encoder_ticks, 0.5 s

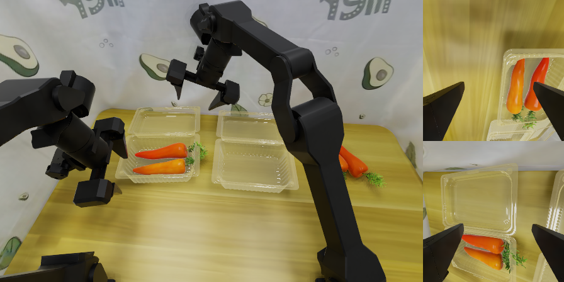R joints 27 136 134 -73 -17 33, 435 50 126, 9 38 -92, -5 -92 -38, 86. L joints 5 74 52 -62 12 -89, 227 211 95, 13 -20 -97, 99 6 12, 86. Camera -48 6 530, 64 0 -76, 0 -100 0
2357,3590,3574,1213,1851,2426,86,2100,2894,2643,1347,2188,1039,86

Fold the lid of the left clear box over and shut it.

2359,3590,3550,1237,1850,2426,86,2096,2911,2630,1376,2190,1041,68
